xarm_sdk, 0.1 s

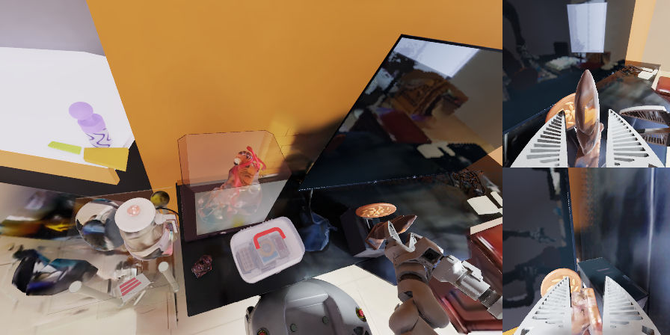R 357 -376 149, 89 22 -41, -43 3 -90, 60. L 375 -220 269, 67 -64 -36, -69 -72 0, 71. Camera 204 486 888, 59 -25 -77, -16 -97 19
right.set_servo_cartesian([356.7, -376.4, 148.9, -114.4, 7.0, -79.3])
right.set_gripper_position(423)
left.set_servo_cartesian([375.0, -220.3, 269.0, 179.9, -68.8, -43.6])
left.set_gripper_position(504)

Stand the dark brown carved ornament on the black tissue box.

right.set_servo_cartesian([356.4, -376.3, 148.7, -114.4, 7.0, -79.4])
right.set_gripper_position(425)
left.set_servo_cartesian([348.7, -196.3, 289.8, 179.6, -68.3, -43.3])
left.set_gripper_position(512)
